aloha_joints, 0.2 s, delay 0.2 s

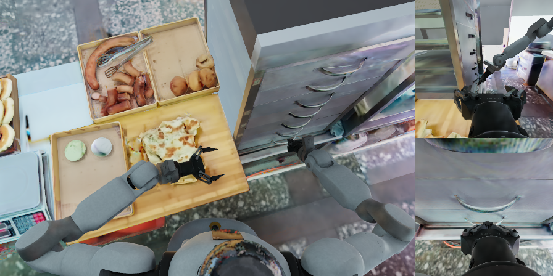R joints -38 36 -37 76 68 -18 7, 524 -350 -124, 57 14 -81, 24 -97 0, 0. L joints 58 -28 14 -117 -40 6 25, 349 -8 162, 26 -90 -34, -96 -27 -1, 99. Camera 91 46 1241, 31 0 -95, -1 -100 0
[1.015, -0.485, 0.250, -2.050, -0.706, 0.108, 0.443, 0.97, -0.662, 0.628, -0.653, 1.320, 1.184, -0.323, 0.119, 0.00]

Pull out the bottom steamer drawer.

[1.015, -0.485, 0.250, -2.050, -0.706, 0.108, 0.443, 0.98, -0.645, 0.716, -0.672, 1.183, 1.153, -0.298, 0.079, 0.00]
